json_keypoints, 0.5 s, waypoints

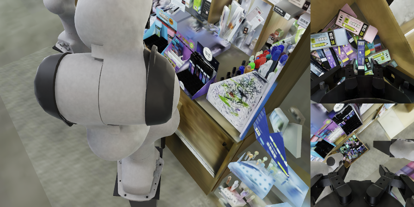R 184 -102 429, -1 -3 -100, -54 -84 3, 85. L 225 148 -197, -4 1 -100, 47 88 -1, 38. Camera -125 -739 925, 27 52 -81, 88 -47 0
{"right": {"points": [185.2, -99.0, 549.2, 212.5, -58.4, 427.8, 155.8, -146.5, 430.8]}, "left": {"points": [230.0, 146.1, -77.5, 238.6, 173.4, -197.6, 211.4, 122.2, -197.2]}}

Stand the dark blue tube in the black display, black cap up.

{"right": {"points": [185.2, -99.0, 549.1, 212.5, -58.2, 427.7, 155.7, -146.4, 430.6]}, "left": {"points": [227.1, 143.4, -98.4, 236.0, 170.8, -218.5, 208.6, 119.5, -218.1]}}
